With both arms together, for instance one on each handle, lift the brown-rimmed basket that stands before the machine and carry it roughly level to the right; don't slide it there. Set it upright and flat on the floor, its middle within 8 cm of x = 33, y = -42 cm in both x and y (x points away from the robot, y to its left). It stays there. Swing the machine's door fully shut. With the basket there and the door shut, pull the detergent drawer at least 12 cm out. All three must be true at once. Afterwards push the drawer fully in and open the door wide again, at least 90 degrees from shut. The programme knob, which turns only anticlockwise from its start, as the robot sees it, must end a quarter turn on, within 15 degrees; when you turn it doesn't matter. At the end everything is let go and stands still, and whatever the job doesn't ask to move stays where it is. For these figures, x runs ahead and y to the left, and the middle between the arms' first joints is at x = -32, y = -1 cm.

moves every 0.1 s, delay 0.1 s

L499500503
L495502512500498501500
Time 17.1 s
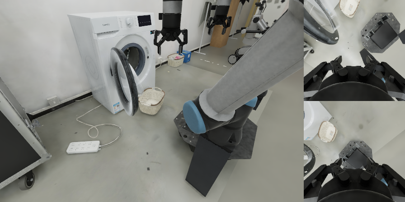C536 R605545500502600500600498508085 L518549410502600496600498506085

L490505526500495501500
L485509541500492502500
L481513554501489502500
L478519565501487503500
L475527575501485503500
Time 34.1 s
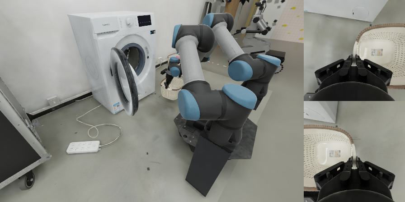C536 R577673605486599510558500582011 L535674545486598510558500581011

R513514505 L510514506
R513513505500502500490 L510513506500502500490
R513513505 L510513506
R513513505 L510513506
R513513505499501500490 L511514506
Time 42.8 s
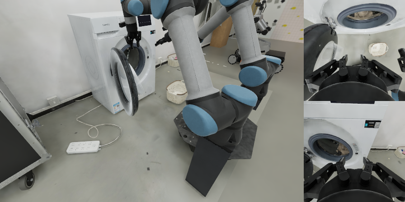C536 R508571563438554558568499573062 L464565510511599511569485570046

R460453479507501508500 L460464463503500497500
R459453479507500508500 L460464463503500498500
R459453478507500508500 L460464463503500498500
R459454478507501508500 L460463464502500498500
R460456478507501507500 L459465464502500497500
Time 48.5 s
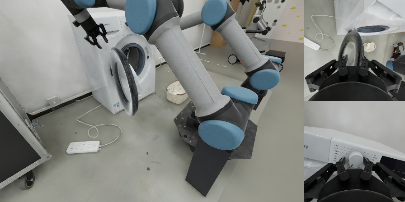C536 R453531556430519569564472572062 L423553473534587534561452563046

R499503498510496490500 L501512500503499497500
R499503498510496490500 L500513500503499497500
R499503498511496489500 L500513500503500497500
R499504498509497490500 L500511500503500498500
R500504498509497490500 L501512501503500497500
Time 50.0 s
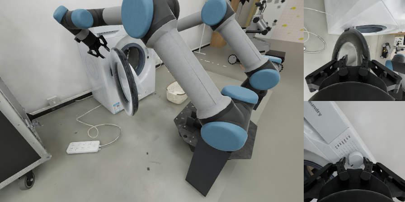C536 R454532556430518569529419551062 L424568473544577546553436556046

R500504499508498491500 L501506500501500498500
R500504499509497490500 L501507500502500498500
R500504499505498494500 L501505500
R500504499506497493500 L500505500
R500504499508497490500 L500505500500500498500
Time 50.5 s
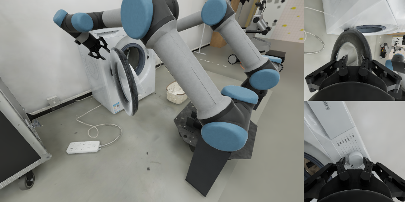C536 R454532556430518569519412543062 L424569473545575548552434554046

R501504500510497489500 L500506500
R501504500511497488500 L500505500501500498500
R501504500513496487500 L500504501
R501504501515496484500 L500504501
R502504501515496484500 L500503500
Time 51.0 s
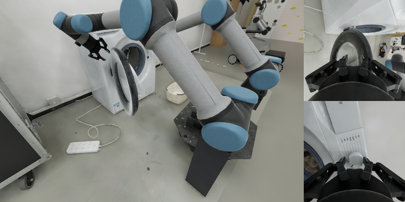C536 R454532556429518569499403525062 L424571473547574549551433554046

R502504501509498490500 L501503500
R501504500503499496500 L501502500
R500504500
R500504500
R500503500500500499524
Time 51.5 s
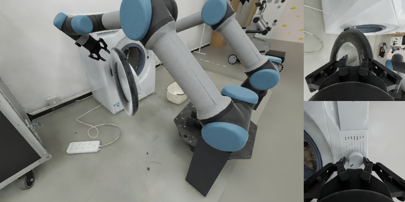C536 R455532556430518569491402517062 L425571473547574549550433554046

R500502500500500499524
R500501501500500499523
R500499501500500499511
R500497501
R500496501
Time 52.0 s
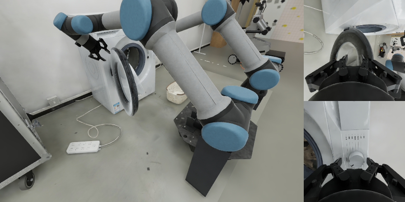C536 R454533557430519569489402517085 L425571473547574549551433554046

R500494501
R501494501
R501494501
R501494500
R501494500
R501494500
R501494500
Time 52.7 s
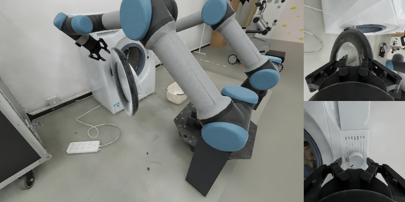C536 R454532557430520569489402517085 L425571473547574549550433554046

R501495500
R501496500
R500497501
R500499501
hold
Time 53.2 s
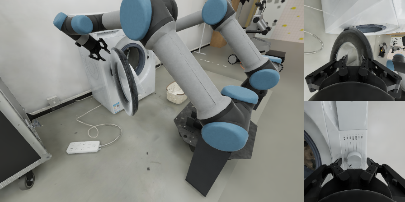C536 R454531557430519569490402516085 L425571473547574549550433554046

hold
hold
R505500496 L503500502500499500500
R509499492 L507500504500498500500
R512497489 L510499505501497500500
R509497490 L509497504
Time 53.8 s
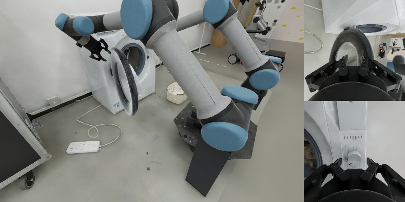C536 R457531555430519569490402516085 L427572474546574549549432555046

R510498492498500501500 L510496505501496501500
R511498493496500502500 L512495506501495501500
R513498494495500503500 L515495507501493500500
R513497494495500502500 L516495508502493500500
R512498496496500502500 L514494507501494500500
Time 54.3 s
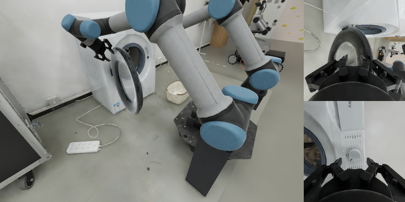C536 R462530552430521568492403522085 L432573477542573554544432559046

R512499498494500502500 L514494507502493500500
R512500501493500503500 L514494507502492500500
R513500502492500503500 L515495508502490500500
R513500502492500503500 L515494509502490500500
R510500501494500503500 L512495507502492500500
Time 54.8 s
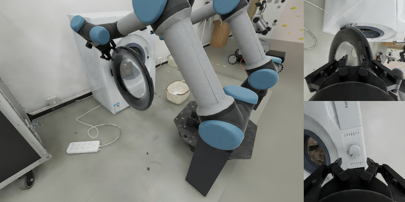C536 R468530552429525566496405532085 L438573480535572560535431563046

R511500501494500503500 L511495507502492500500
R511500501493500503500 L511495508501492500500
R514500502492500503500 L513495510502490500500
R513500502492500503500 L513494510502490500500
R510500502494500502500 L511494508502492500500
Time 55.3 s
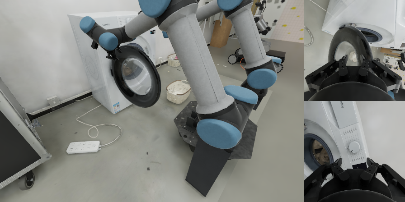C536 R473530553428529563500409542085 L443573484526570566525429566046

R510500501494500503500 L510494509501492500500
R511500501493500503500 L510495510502492500500
R514500502492500503500 L511495512502490500500
R513500502492500503500 L511495511502490500500
R510500501494500503500 L509495509502492501500
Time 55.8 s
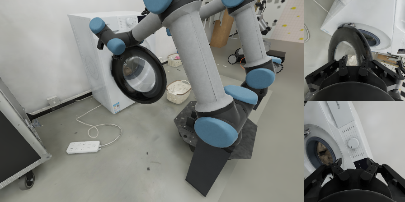C536 R478529554426532559504414551085 L448573489517569570515428568046

R510500501493500503500 L508495509502493501500
R511500502493500503500 L508495511502492501500
R514501502492500503500 L509495513502490500500
R513501502492500503500 L509495514502490500500
R510501501494500502500 L507495510502492500500
